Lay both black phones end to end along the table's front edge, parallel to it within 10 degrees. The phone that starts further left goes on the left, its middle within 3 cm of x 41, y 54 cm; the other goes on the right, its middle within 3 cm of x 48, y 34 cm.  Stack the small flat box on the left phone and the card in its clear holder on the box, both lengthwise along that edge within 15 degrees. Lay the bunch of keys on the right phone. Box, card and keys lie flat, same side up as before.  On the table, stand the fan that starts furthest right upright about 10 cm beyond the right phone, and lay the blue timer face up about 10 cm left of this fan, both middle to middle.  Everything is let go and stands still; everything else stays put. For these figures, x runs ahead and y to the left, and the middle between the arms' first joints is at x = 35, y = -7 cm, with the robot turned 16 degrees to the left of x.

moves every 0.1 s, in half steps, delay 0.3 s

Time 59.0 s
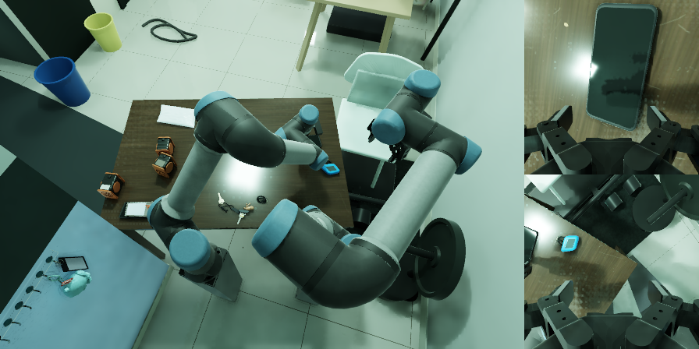C562 R597699376502600499551498414085 L547784446496596528516529405085

L504504498
L502504499
L502504499
hold
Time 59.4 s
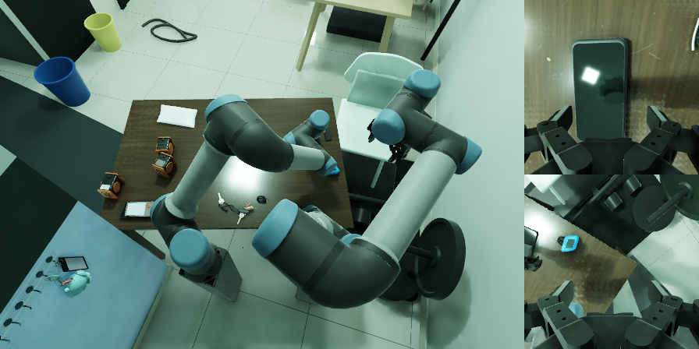C562 R597699376502600499551498414085 L552785444497596529511529405085

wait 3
L502516510489502500500
L500548533466502498500
L494572553447500494500
L490562551450498492500
L491530528473498495500
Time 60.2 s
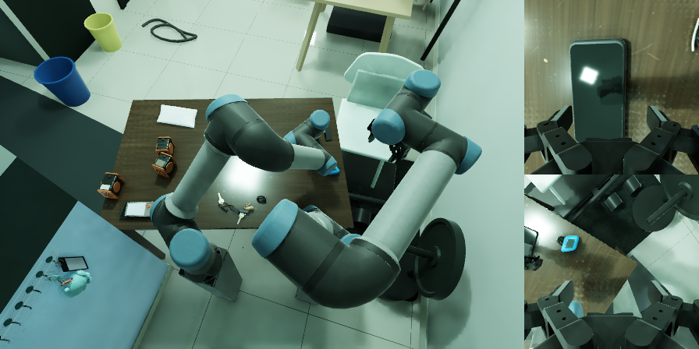C562 R597699376502600499551498414085 L553788446497598522509522403085

L493508510493500499500
L495500502
L496500502
hold
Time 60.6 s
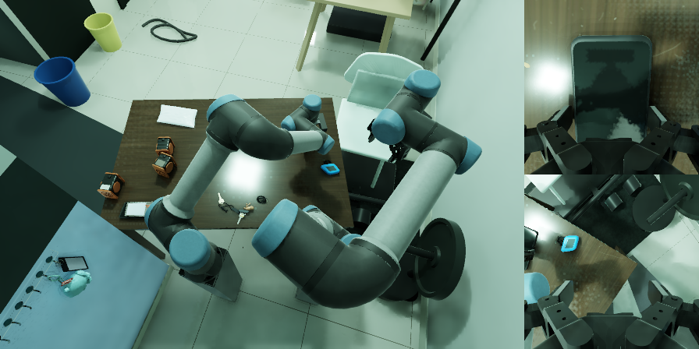C562 R597699376502600499551498414085 L552796452500600500511500401085

L496500502
hold
L498494501498500501477
L498490501498500501477
L498478501500500500477
L499468503502498499482
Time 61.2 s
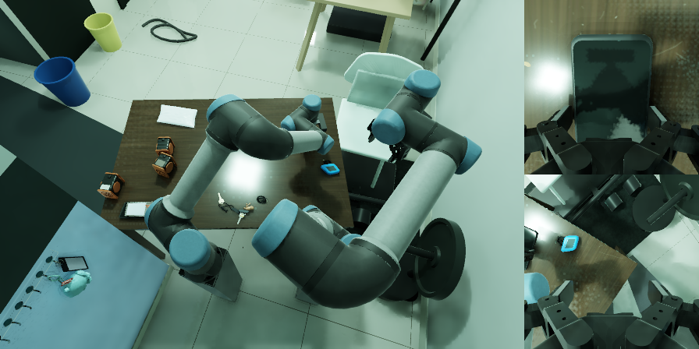C562 R597699376502600499551498414085 L552796452500600500510500401084

L468442484502502499482
L439426462500506500482
L448440469502506499490
L480468489
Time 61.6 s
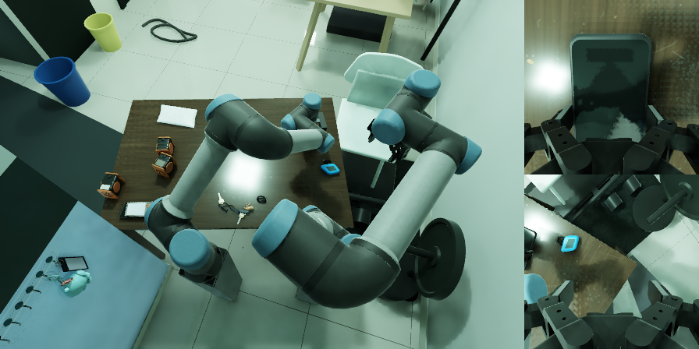C562 R597699376502600499551498414085 L550792451499600500511500401080

L502490504
L501492502
L501490502
L501492502
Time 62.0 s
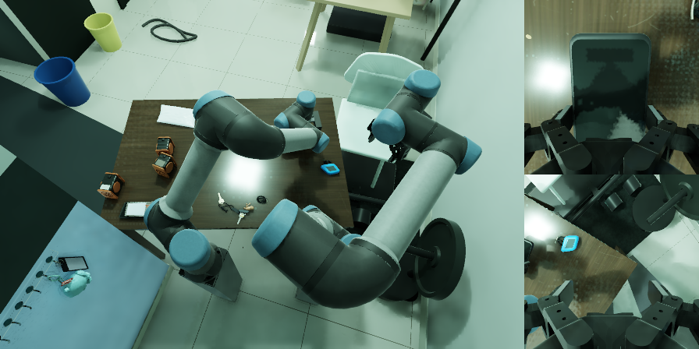C562 R597699376502600499551498414085 L543786447499600500508500400080

L501494502
hold
hold
L489500500
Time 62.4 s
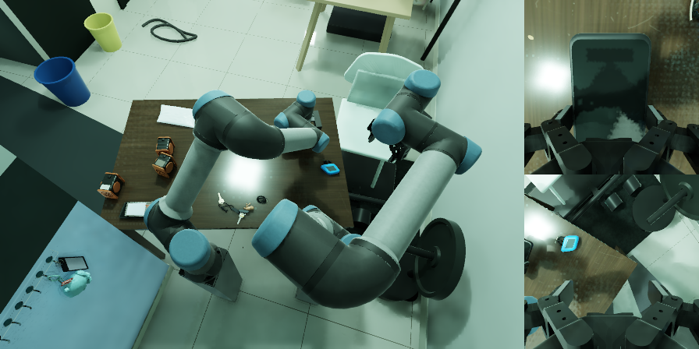C562 R597699376502600499551498414085 L544785447500600500508500400080

L461500500
L419502500500502500490
L375504495
L336506487500504500490
L305506472
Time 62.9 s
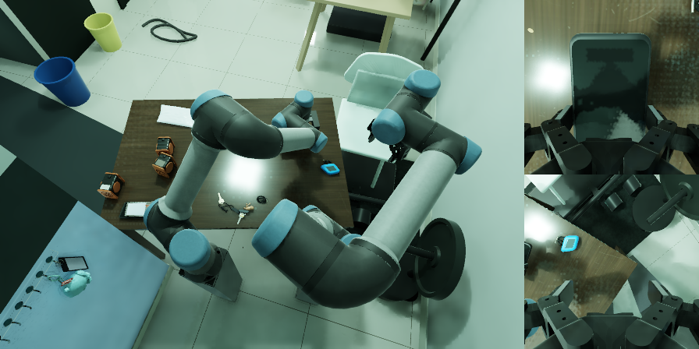C562 R597699376502600499551498414085 L537785447500600500508500400080

L281506453499504498490
L268508430499504498490
L264506405500506500490
L265506380
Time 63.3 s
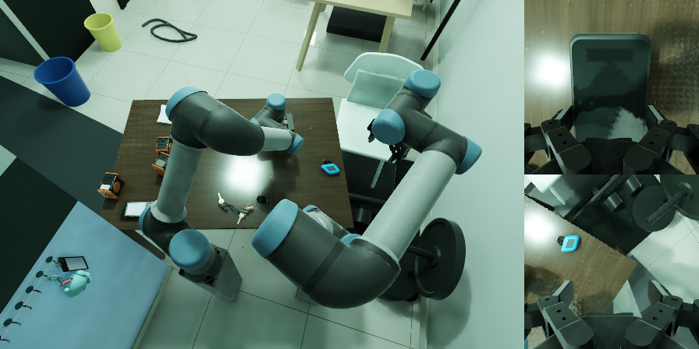C562 R597699376502600499551498414085 L503786442500600500506500400080

L275504358500504500490
L294504341500504500490
L316502331500506500490
L340502327
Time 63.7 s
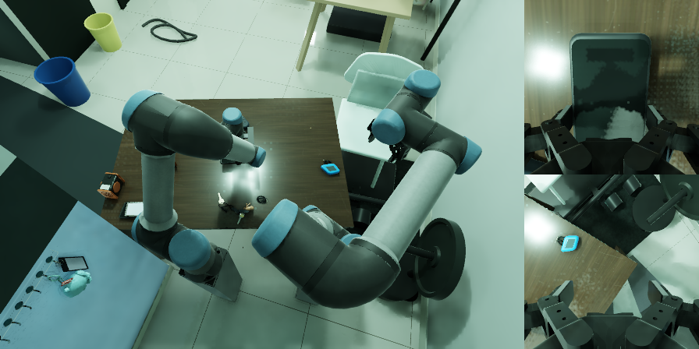C562 R597699376502600499551498414085 L460787422500600500503500400080

L367500332500504500490
L397500345
L423500370
L448500401500502500490
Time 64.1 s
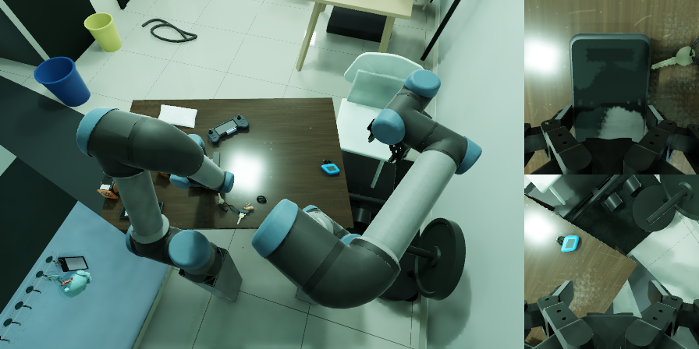C562 R597699376502600499551498414085 L429787391500600500500500400080

L470500439
L488500473
L497502493
hold
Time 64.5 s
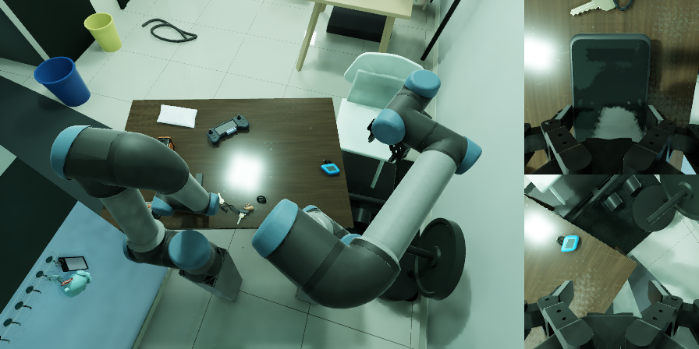C562 R597699376502600499551498414085 L418787371500600500499500400080

hold
hold
hold
L498512495
